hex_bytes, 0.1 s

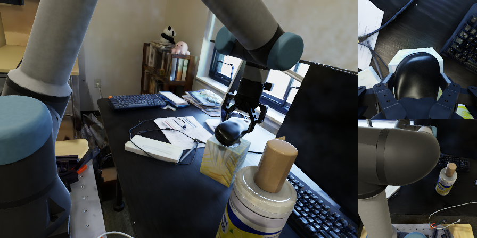R 242 269 608, -6 100 -7, 76 0 -65, 72. Camera 448, 6 41 91, 99 -14 0

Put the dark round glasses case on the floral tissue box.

80080480D8008008009EC
